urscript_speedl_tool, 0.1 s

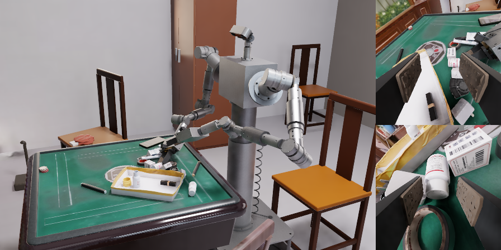R -134 833 1712, -42 51 -74, -59 47 66, 41. L -72 675 1601, -78 50 38, 55 28 78, 47. Camera 862, 0 34 94, 100 0 0

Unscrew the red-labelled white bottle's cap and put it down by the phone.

speedl(in_tool([-0.018, 0.012, 0.017, 0.00, 0.00, 0.00]), a=5) # right
rq_move(123) # right
speedl(in_tool([0.000, 0.000, 0.000, 0.00, 0.00, 0.00]), a=5) # left
rq_move(100) # left
